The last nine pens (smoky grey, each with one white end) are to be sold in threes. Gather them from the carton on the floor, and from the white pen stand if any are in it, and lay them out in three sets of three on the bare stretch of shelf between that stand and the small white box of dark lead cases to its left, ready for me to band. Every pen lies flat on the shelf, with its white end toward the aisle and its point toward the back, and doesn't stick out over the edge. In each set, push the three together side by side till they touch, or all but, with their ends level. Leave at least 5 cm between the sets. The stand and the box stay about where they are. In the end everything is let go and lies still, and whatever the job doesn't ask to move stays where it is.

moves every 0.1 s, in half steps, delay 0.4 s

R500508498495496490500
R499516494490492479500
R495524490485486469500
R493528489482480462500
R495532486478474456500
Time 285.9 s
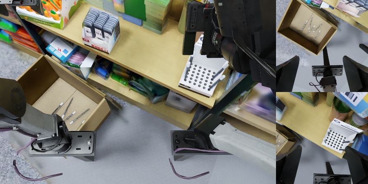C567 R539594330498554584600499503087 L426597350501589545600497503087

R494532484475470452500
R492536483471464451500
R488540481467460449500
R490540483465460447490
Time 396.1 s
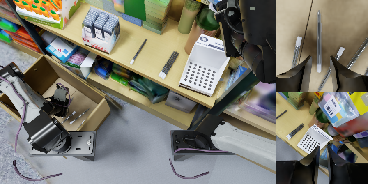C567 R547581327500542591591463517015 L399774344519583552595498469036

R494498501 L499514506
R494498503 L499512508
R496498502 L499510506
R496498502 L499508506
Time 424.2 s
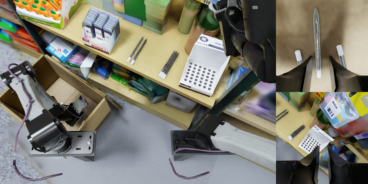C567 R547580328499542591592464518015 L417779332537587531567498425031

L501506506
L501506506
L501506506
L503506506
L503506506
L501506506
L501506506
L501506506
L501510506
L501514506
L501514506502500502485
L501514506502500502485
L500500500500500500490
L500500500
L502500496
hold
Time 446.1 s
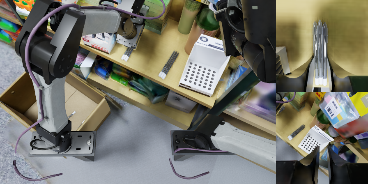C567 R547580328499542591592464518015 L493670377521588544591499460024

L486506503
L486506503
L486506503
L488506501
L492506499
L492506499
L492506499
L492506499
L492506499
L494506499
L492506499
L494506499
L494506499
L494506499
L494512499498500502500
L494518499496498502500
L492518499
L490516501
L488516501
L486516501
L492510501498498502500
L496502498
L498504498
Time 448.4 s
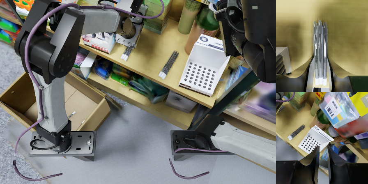C567 R547580328499542591592464518015 L492670378520587544592499460024

L496504498
L498504498
L496504498
L496504498
L496504498
L498504498
L496504498
L498504498
L498504498
L498504498
L496504498
L496504498
L498504498498500502518
L498504498498500502518
L498504496498500500512
L498504496
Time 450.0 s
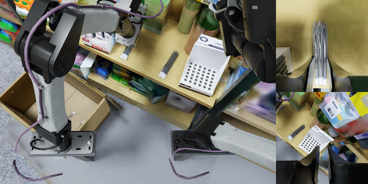C567 R547580328499542591592464518015 L491670378520587544592498461024

L498504496
L498504496
L502456504510500495500
L507408513521500488500
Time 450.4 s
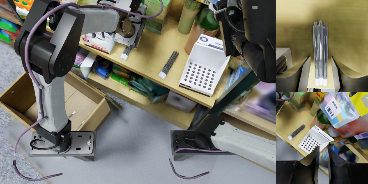C567 R547580328499542591592464518015 L491670379520587545592499462041

L501386494525500487500
L499364474529500485500
L489366431527484485500
L480382397519468486500
L470420384513450487500
L467448391509440485500
L455484408503432488500
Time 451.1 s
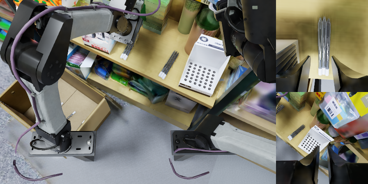C567 R547580328499542591592464518015 L488661376520584551593499464041

L446508419501426488500
L437526434499422488500
L432538442499422488500
L431554451495422492500
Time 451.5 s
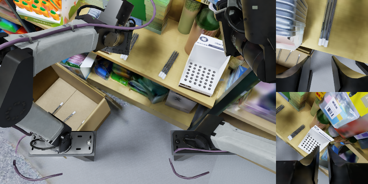C567 R547580328499542591592464518015 L481652359510581558599498486041

L431570453493424495500
L434574466495424492500
L439578476499424488500
L450572481501426486500
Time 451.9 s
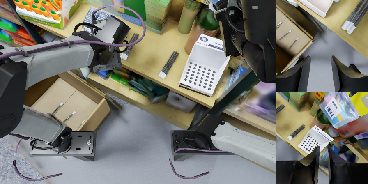C567 R547580328499542591592464518015 L470661348488584552597499523041

L458572486503428486500
L462576484500428484500
L464582479498428484500
L466584479498430484500
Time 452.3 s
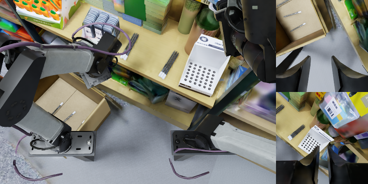C567 R547580328499542591592464518015 L457676339470588536582505558041

L470586481498430484500
L473586491500430484500
L474588503503430486500
L474592501503432488500
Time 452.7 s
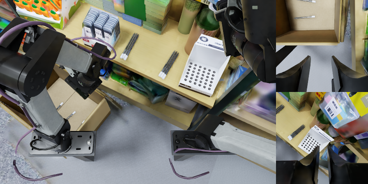C567 R547580328499542591592464518015 L446691333460590516554509584041

L474596505503432488500
L474600503503432490500
L474604499501432492500
L474610499501432492500
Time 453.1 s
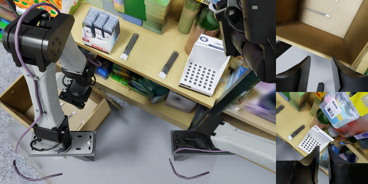C567 R547580328499542591592464518015 L437707326458590493520517597041

L472614499501432494500
L471624495499432494500
L473628491495434494500
L483626488493442495500
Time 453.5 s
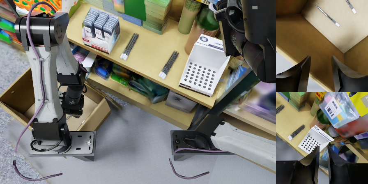C567 R547580328499542591592464518015 L429725320464589473484522596041

L491616487491450495500
L501596490491462495500
L509580487491472493500
L515554488491480491500
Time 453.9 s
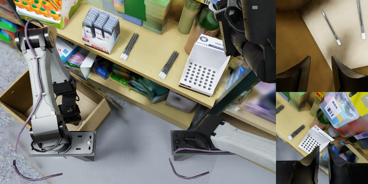C567 R547580328499542591592464518015 L421748317476588459451525584041

L517538490491486491500
L514514495493492493500
L510498499495498494500
L512488497493498495500
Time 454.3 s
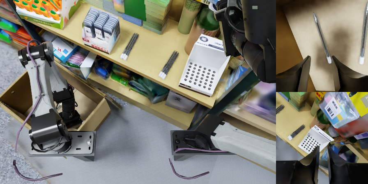C567 R547580328499542591592464518015 L418768317482588456436524573041

L512488499493498495500
L512488499493498495500
L512486497493498495500
L513486493493498493500
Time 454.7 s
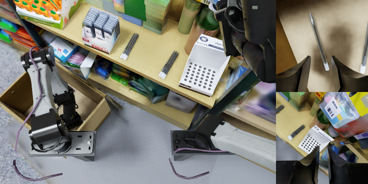C567 R547580328499542591592464518015 L417773317483588455434523571041

L513486493493498493500
L513486493493498493500
L513486493493500493500
L515486492493500493500
L513486493493500495500
L513486493493500493500
L513486493493500493500
L515486492493500493500
L512500499496504496500
L510514503500508500500
L514520501500508500500
L516518498498508498500
L513514505500508500500
L507510513502508500500
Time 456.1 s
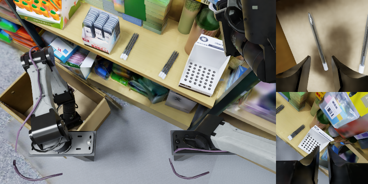C567 R547580328499542591592464518015 L417773317483588456433523571041

L505506514502506500500
L505506512
L505506512
L505504512
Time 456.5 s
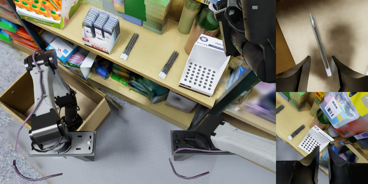C567 R547580328499542591592464518015 L418777315483588455434524572041

L505502512
L505502510
L507502509
L507502507
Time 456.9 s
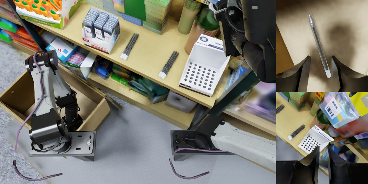C567 R547580328499542591592464518015 L418778315483588455434524572041

L507502507
L507502507
L507502507
L507502507
L507502507
L507502507
L507502507
L507502507
L507502507
L505502506
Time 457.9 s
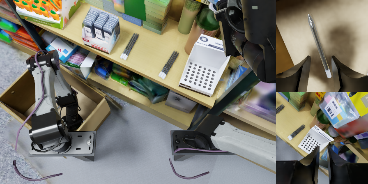C567 R547580328499542591592464518015 L418778315481587455436524573041

L505502506
L505502506
L505502506
L503502506
L505502506
L503502506
L503502506
L503502506
L503502506
L503502506
L503504506
L503506506504498498493
L503508506504500498493
L504510504502500498484
L504510500502500498488
L506510497502500498482
L509510491500498496489
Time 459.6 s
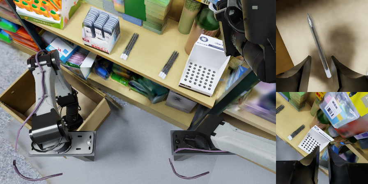C567 R547580328499542591592464518015 L418778316480587455436524573037

L511508487500498496482
L507508487500498498488
L505508487500500500491
L505508487500500500491
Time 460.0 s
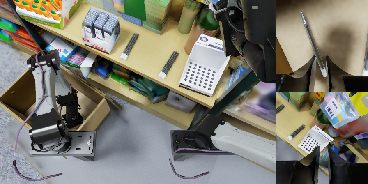C567 R547580328499542591592464518015 L418779318480588456436522574016

L505508487500498500491
L505508487
L505508487
L505508487
L505508487
L505508487
L505508487
L505508487
L507508487
L505508487
L505508487
L507508487
L505508487
L497502506506510503491
L486498525513520509491
L486500525517530512491
L484502526523536514491
L482504524526538516492
L478506520526540516492
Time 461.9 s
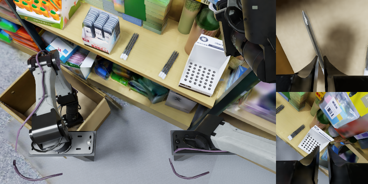C567 R547580328499542591592464518015 L418779318480588456437523574010

L474506525526540518492
L473506529528538519492
L473506527526534520492
L473506527524532520492
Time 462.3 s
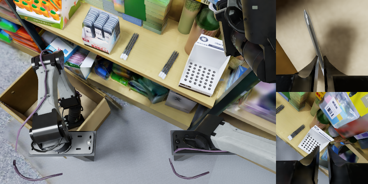C567 R547580328499542591592464518015 L420779317474590465448518584010

L474506527520526518492
L476504522518522516492
L481506516513516513492
L487506509509510507492
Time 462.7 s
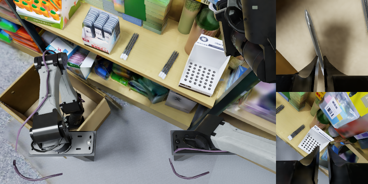C567 R547580328499542591592464518015 L420779316468591475460511591009

L487506509507506507492
L487506509507506507492
L487506509507506507492
L487506509507506507492
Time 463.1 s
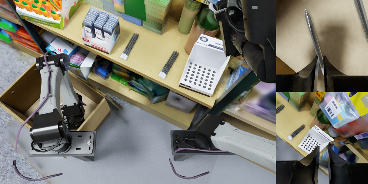C567 R547580328499542591592464518015 L419779317464592483469505595009

L487506509505504508492
L487506509505504508492
L487506509505504508492
L487506509505504508492
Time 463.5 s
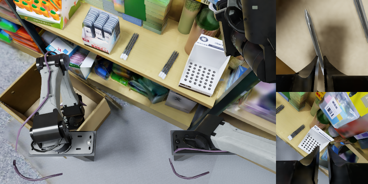C567 R547580328499542591592464518015 L419779317463592484469504595009

L487506509505504508492
L487506509505504508492
L487506509505504508492
L487506509505504508492
L487506509505504508492
L494498521506500501514
L501490532506498495512
L502488524504490498519
L497486514502482500510
L497488510500474502507
L497492510502466504500
L498494500498464504500
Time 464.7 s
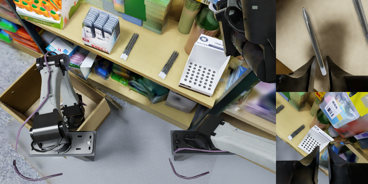C567 R547580328499542591592464518015 L420779318464592485470504595022

L501496486492466503500
L499498486492470503500
L497500486492476503500
L495502486494482503500
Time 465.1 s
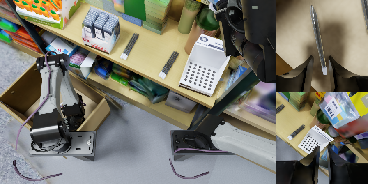C567 R547580328499542591592464518015 L421779317466592481460504592030

L495504486494488503500
L495504486494492503500
L495504488494494503500
L495504488496494502500
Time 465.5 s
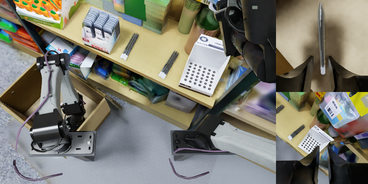C567 R547580328499542591592464518015 L421779317469592477450505586030

L495504486496494502500
L493504487496494504500
L493504487496494504500
L493504487496494504500
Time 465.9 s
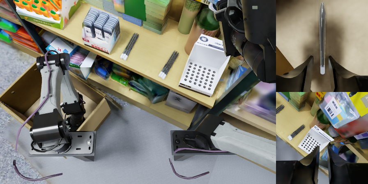C567 R547580328499542591592464518015 L421779317469592475448505585030

L495504488496496502500
L495504488496496502500
L495504488496496502500
L495504488496496502500
L495504486496496502500
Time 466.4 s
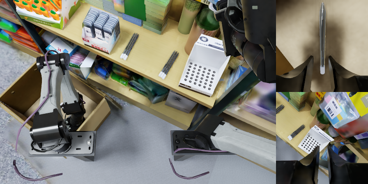C567 R547580328499542591592464518015 L421779317469592475448505585030

L493504489496496502500
L493508487496496502486
L493512489496496502486
L496510484494496503476
L500504476494496501484
L503504470492496499494
L503504470492496499494
L508474495500500496494
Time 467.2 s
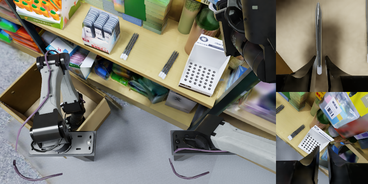C567 R547580328499542591592464518015 L420779318468592477447503585012

L510442521505504491494
L504410524505506491494
L487384535504508498494
L477362553508518501494
L475348549508526501494
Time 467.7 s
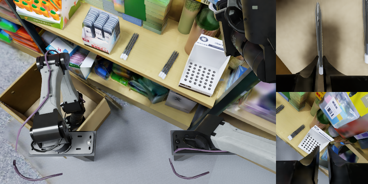C567 R547580328499542591592464518015 L421779318469592477447504585007

L487334535506542499494
L497330530506554499494
L508334519502564498494
L519340508498570498494
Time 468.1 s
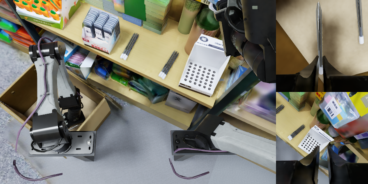C567 R547580328499542591592464518015 L423762320473594479452506588007

L528354503498574498494
L533362493496576498494
L537374486496574498494
L540380482496574500494
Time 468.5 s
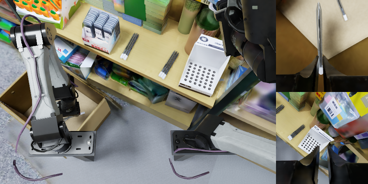C567 R547580328499542591592464518015 L424737325473596489475504597007

L544386482496574502494
L548390475496572502494
L551392483500570504494
L553394487503568506494
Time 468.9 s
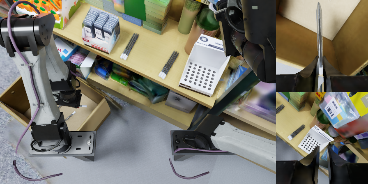C567 R547580328499542591592464518015 L432715329474596505513498599007

L557400484503568508494
L559404482501568508494
L561402490505566510494
L564400498509566509494
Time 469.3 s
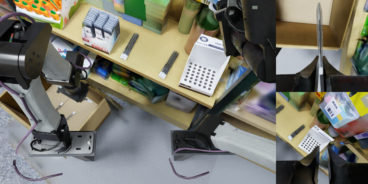C567 R547580328499542591592464518015 L442697332481596521549491587007

L568400501511564509494
L571400507513564509494
L576412515511564511494
L581422522511564513494
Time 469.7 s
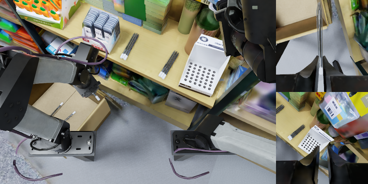C567 R547580328499542591592464518015 L456682332490595531578488562007

L588426538513564513494
L593430549515564513494
L601434564517564510494
L606438574519566508494
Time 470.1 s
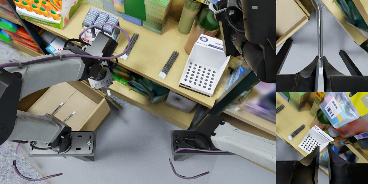C567 R547580328499542591592464518015 L472668334502593538595486529007

L602456576517564508494
L596470573515562511494
L576496561509554513494
L561512552505546514494
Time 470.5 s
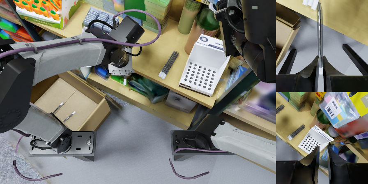C567 R547580328499542591592464518015 L487660341511591539599489499007

L536522537501532512494
L519520526501522510494
L508502523507510505494
L505486528512502501494
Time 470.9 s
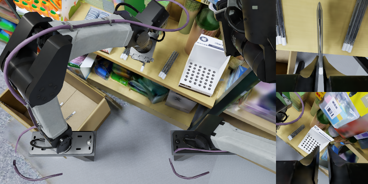C567 R547580328499542591592464518015 L505657352520590538595492468007

L503476528514500499494
L503476526514500499494
L503476526514498499494
L503476526512498499494
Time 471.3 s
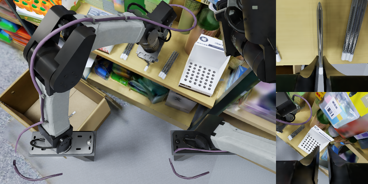C567 R547580328499542591592464518015 L511664356520593532590496456007

L504476524512498499494
L504476524512498499494
L500480520512498499494
L500480520510498499494
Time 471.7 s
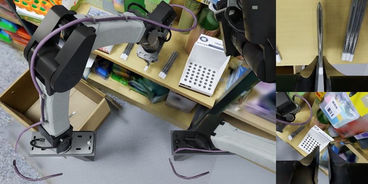C567 R547580328499542591592464518015 L511664356520593532589496455007

L500482520510498499494
L500480520512498499494
L498480520512498499494
L498482520512498499494
L500482520510498499494
L500482520510498499494
L500480520510498499494
L498480520512498499494
L498494522506496499494
L498506522500496500494
L499512526500494502494
L497510528500494502494
L495502527502494502494
L493498527504494500494
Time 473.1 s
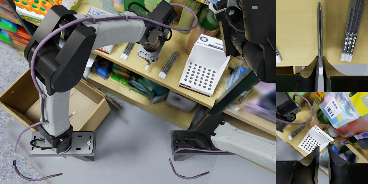C567 R547580328499542591592464518015 L511664356520592532589496455007

L490496525504494500494
L490494523504494502494
L490496523504494502494
L488498523504494502494
